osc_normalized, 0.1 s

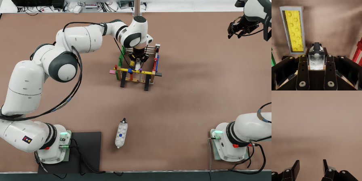R 497 -521 318, 0 1 -100, 2 -100 -1, 52. L 485 7 50, -19 1 -98, -15 -99 2, 32. Camera -85 30 1055, 34 0 -94, -1 -100 0

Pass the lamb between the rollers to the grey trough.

[0.000, 0.000, 0.000, 0.000, 0.000, 0.000, -0.18, 0.001, -0.003, 0.001, 0.000, 0.000, 0.000, 1.00]
